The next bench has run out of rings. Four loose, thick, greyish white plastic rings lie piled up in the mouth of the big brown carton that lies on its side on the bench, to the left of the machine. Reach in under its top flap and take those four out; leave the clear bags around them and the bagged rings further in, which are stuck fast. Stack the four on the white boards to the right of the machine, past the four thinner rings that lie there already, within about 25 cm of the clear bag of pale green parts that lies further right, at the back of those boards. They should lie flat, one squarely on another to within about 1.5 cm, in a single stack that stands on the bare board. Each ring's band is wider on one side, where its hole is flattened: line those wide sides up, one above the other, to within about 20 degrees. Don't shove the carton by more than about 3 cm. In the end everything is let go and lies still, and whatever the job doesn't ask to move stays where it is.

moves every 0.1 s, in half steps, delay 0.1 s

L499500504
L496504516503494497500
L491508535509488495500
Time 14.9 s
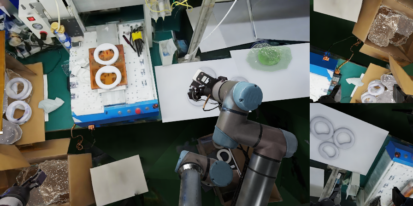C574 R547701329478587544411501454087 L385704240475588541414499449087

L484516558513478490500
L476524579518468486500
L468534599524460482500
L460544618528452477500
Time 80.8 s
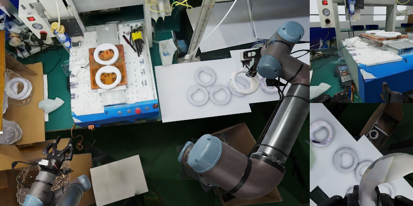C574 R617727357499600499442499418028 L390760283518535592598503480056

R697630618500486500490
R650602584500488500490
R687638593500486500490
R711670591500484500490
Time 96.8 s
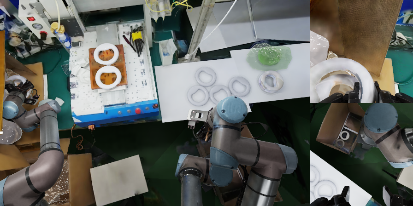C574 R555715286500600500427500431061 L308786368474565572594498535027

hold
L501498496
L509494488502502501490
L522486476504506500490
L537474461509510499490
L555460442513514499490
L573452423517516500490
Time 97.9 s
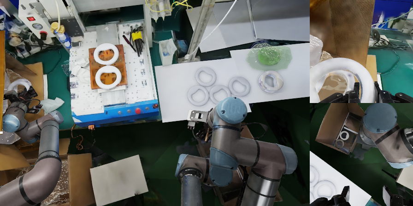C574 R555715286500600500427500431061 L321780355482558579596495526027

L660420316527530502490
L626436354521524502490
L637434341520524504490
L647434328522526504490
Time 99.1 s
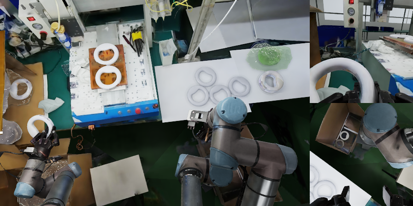C574 R555715286500600500427500431061 L373758294507534594600496494027

L613462364513516505490
L601466379511514504490
L580474407509512504490
L553482437507508503490
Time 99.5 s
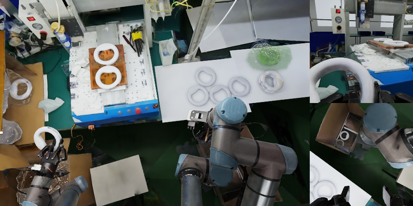C574 R555715286500600500427500431061 L386754278513529595599499487027

L532488463504504501490
L516492481
L508496490
L503496497
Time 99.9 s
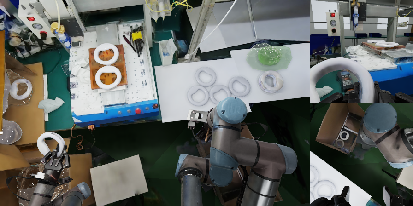C574 R555715286500600500427500431061 L391752272515527595599500485027

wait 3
L505498504
L517498517500506500490
L536500540496512500490
L562498565493520502490
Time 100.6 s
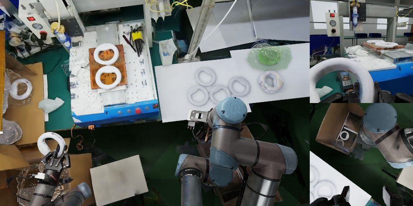C574 R555715286500600500427500431061 L392752273515527595599500484027

L593498590489530502490
L626494612485538505490
L661492626483546506490
L699486634479552509490
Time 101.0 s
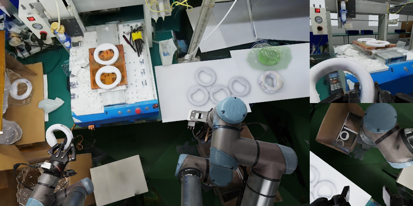C574 R555715286500600500427500431061 L402752283525532591596500473027

L738480632479558511490
L693482599484546509490
L722478587482550512490
L749472572482556514490
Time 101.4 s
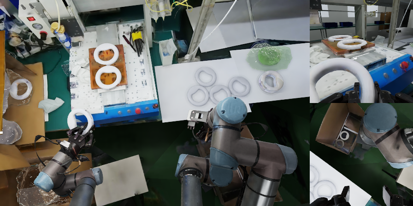C574 R555715286500600500427500431061 L426750298543540581588500453027

L703476552485546511490
L741470538483552515490
L771462516483558517490
L721468507486548514490
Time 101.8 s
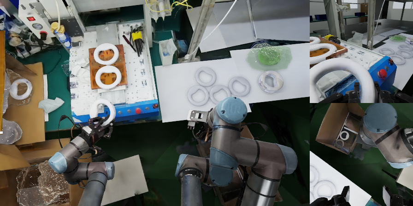C574 R555715286500600500427500431061 L453748305556548567577500436027

L752460483485554518490
L771452456486560520490
L719460457489548517490
L740452431488554519490
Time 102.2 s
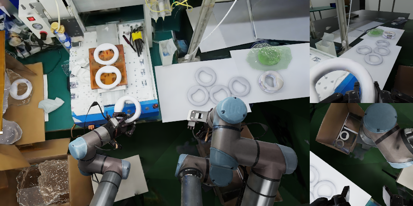C574 R555715286500600500427500431061 L483743305566557550560500420027

L745446401489558522490
L694456415492548516490
L702450390493552519490
L697448369494554521490
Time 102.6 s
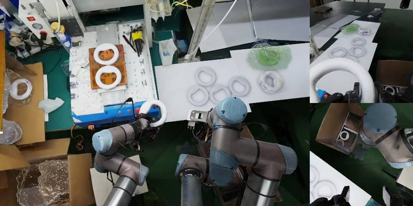C574 R555715286500600500427500431061 L511738295570564532541500409027

L699442348494558521490
L652454375495546517490
L637454369495544517490
L619456371498540516490
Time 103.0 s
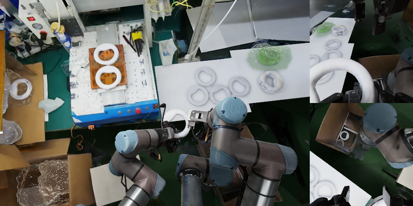C574 R555715286500600500427500431061 L531732282570570516522500403027

L605458374499538514490
L588462386499534513490
L565470412500526511490
L540478441500518506490
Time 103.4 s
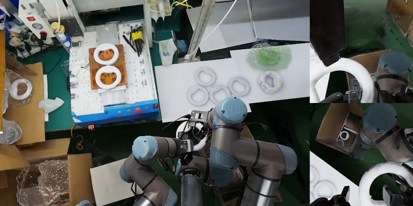C574 R555715286500600500427500431061 L546727265566575503505500400027

L525486465500510504490
L512492481
L506496491
L503496497
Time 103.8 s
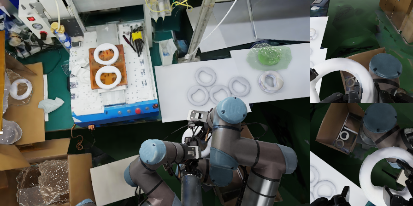C574 R555715286500600500427500431061 L550725260565576499499500400027

hold
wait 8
L494492504
L490484509
L486474514
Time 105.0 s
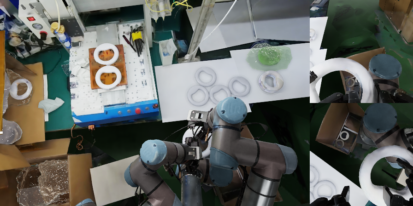C574 R555715286500600500427500431061 L550725259564576499499500400027

L482468519499500497490
L482464519
L482460519
L486458514
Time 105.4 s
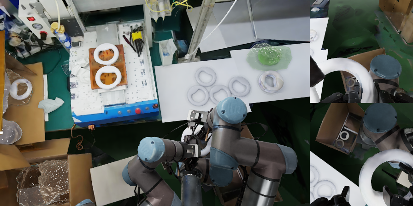C574 R555715286500600500427500431061 L549722261565576499498500400027

L489456511
L491458505
L494462504
R500500500500500500460 L497472503
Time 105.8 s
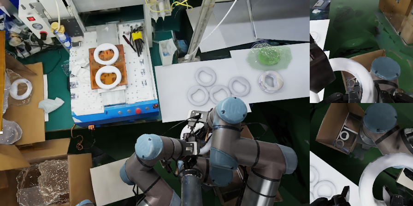C574 R555715286500600500427500431061 L547716263565576499498500400027

R500500500500500500460 L497482501
R500500500500500500460 L497490501
R502500501 L497494501
R500500500500500500460
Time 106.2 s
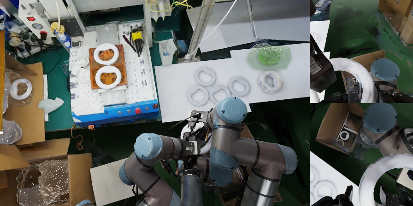C574 R555715286500600500427500431043 L547714263565576499498500400027

R500500500500500500465
R500500500500500500472 L497498501500500500528
R502500501500500500472 L499498502500500500528
R502500501500500500472 L497494501500500500528
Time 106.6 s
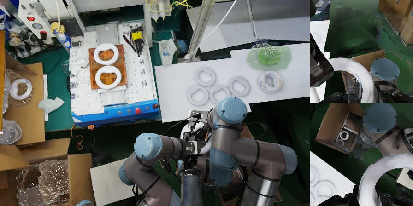C574 R555715286500600500427500431028 L547714263565576499498500400027

L496490499500500500528
R504500501 L491482496500500500521
R506500500 L487474495
R511500500 L484468496
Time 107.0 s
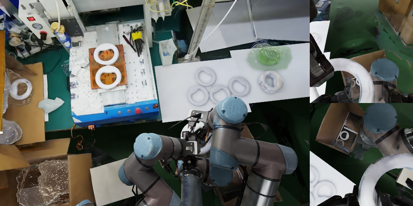C574 R555715286500600500427500431028 L547712263565576499498500400055

R513500501 L483464495
R511500500 L486470497
R511500500 L486472497
R509500499 L487472495
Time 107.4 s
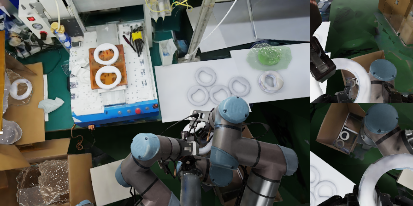C574 R556715286500600500427500431028 L545709262565576499498500400055

R509500499 L487474495
R509500499 L487474495
R509500499 L488476497
R507502498 L488476497
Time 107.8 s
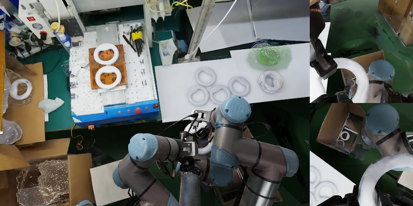C574 R557715286500600500427500431028 L544706262565576499498500400055

R507502498 L490478498
R507502498 L490480498
R507502498 L493482497
R505502498 L493484497
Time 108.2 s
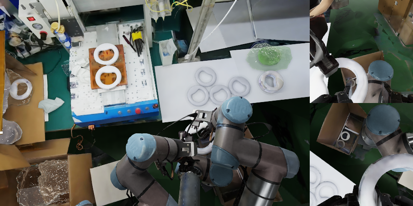C574 R558715286500600500427500431028 L542703261565576499498500400055

R505502498 L493486497
R505502498 L493488497
R504502500 L494488500
L494490500
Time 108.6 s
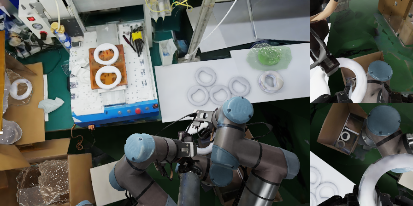C574 R559715286500600500427500431028 L542701261565576499498500400055

R503502499 L496490500
R503502499 L496492499
L496492499
R503502499 L496492499
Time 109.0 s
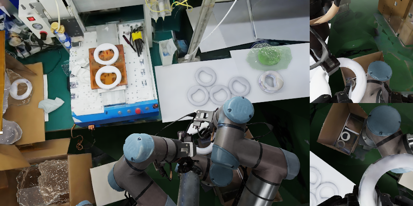C574 R559715286500600500427500431028 L541700261565576499498500400055

L496492499
R503500499 L496492500
R503500499 L496492500
R503500499 L496492500
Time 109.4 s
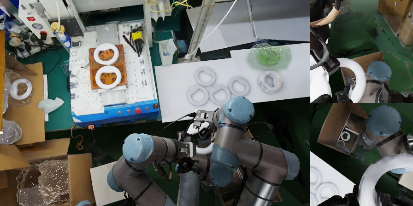C574 R560715286500600500427500431028 L541699261565576499498500400055

R503500499 L496494499
R503500499 L496494499
R503500499 L494494498
L496494499
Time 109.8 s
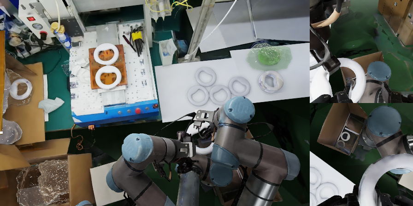C574 R560715286500600500427500431028 L540698260565576499498500400055

L496496499
hold
hold
hold
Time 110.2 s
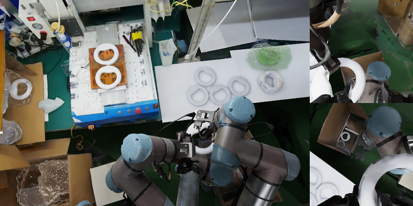C574 R560715286500600500427500431028 L540697260565576499498500400055

hold
L497502507501498498500
L491510522499494497500
L481520544500488496500
L465538572500482494500
L447554602499474491500
L424570627501466487500
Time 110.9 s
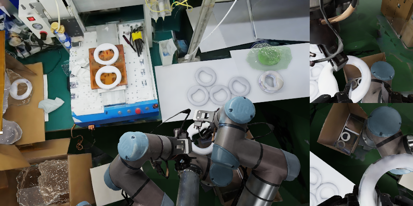C574 R560715286500600500427500431028 L538699265567575502502500400055

L397584649501460486500
L367596665502452484500
L335608674505446483500
L364586634503458486500
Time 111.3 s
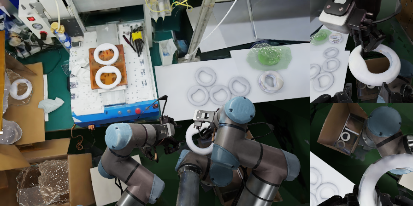C574 R560715286500600500427500431028 L527708282570570513518500402055

L337594630504454484500
L309600625507452483500
L342582595505460487500
L306592594506454485500
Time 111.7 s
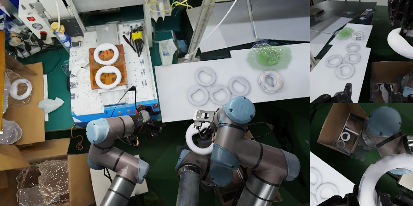C574 R560715286500600500427500431028 L507719299570565528537500407055

L275600581508450484500
L315582561507460488500
L281592549508454486500
L256596531510448485500
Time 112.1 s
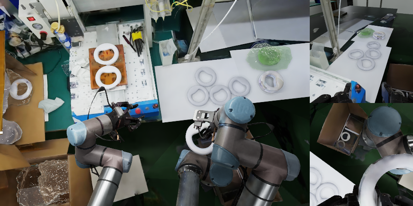C574 R560715286500600500427500431028 L483729309567560544554500416055

L301578519509458488500
L274584502510452487500
L257586478511450487500
L306570475510460491500
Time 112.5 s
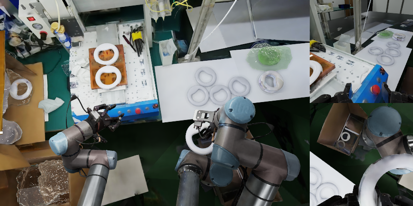C574 R560715286500600500427500431028 L460738313562555557568500426055

L288574454511456489500
L282574432513454490500
L270576408515448489500
L319558418512460492500
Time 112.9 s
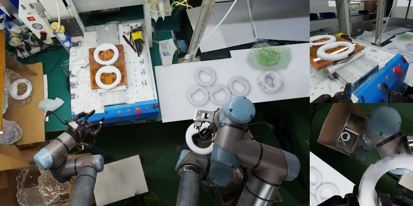C574 R560715286500600500427500431028 L431747308550548572582500442055

L327556404512458492500
L338550393513460494500
L343548380513458494500
L352544373513460494500
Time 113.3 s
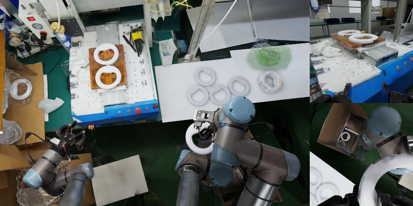C574 R560715286500600500427500431028 L408754297538542582591500458055

L372538377513462494500
L396530388510468495500
L421524407508474497500
L445518431505482498500
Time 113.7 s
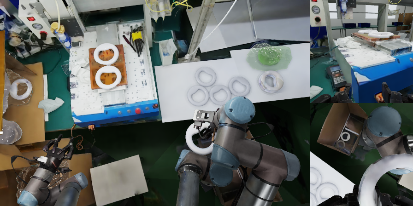C574 R560715286500600500427500431028 L392759283525537589596500473055

L466512455503488499500
L482508474503494499500
L491506486
L496504494
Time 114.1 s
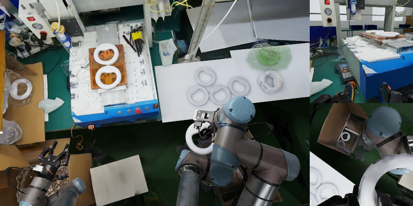C574 R560715286500600500427500431028 L386760276520535592598500479055

L499504497
L501504498
hold
hold
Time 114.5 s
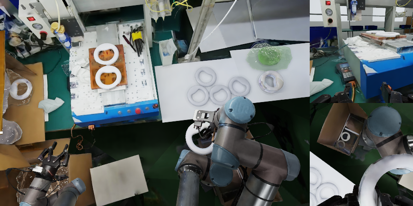C574 R560715286500600500427500431028 L386760276520535592598500479055

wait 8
R504500506500504500490
R513500522500510500490
R527498547500522500490
R545498578500536500490
R567498610500550500490
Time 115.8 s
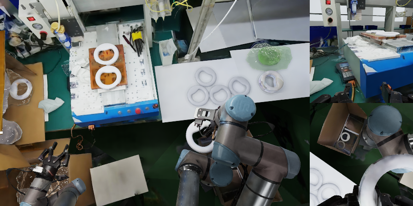C574 R561715288500600500425500434028 L386761275520535592598500479055

R591502641500564500490
R617510666500576500490
R644522687500588500490
R673538701500598500490
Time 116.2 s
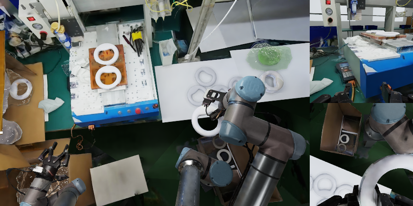C574 R571716304500600500411500455028 L386761275520535592598500479055

R641534656500578500490
R662548658500584500490
R684564660500590500490
R651556626502574501490
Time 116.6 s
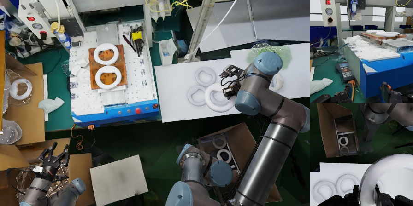C574 R590720325500600500401500490028 L386761275520535592598500479055

R680574633502584501490
R706596632500592500490
R668580602500574500490
R698602603500584500490
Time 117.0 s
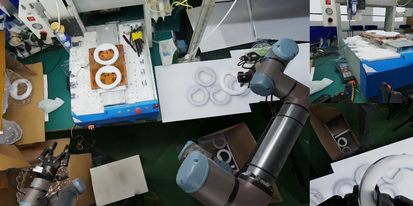C574 R611729342500600500403500524028 L386761275520535592598500479055

R717624598500590500490
R675602573500574500490
R697622568500580500490
R707638558500584500490
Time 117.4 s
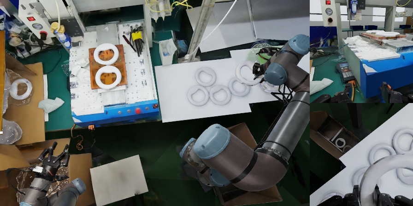C574 R634742353500600500417500556028 L386760275520535592598500479055

R666614542500568500490
R677630535500572500490
R679638525500574500490
R685650517500576500490
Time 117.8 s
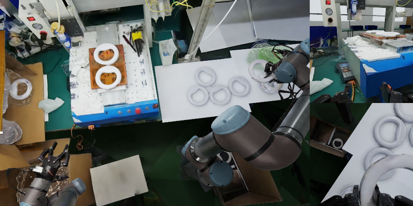C574 R656757359499600500438500579028 L386760275520535592598500479055

R680652506500576500490
R660640498500568500490
R631620494500556500490
R595588492500542500490
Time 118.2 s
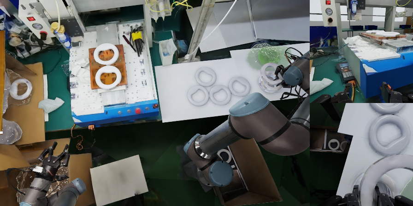C574 R677774361499600500465500594028 L386760275520535592598500479055

R560558494500526500490
R536532495500516500490
R519516497500508500490
R511508500
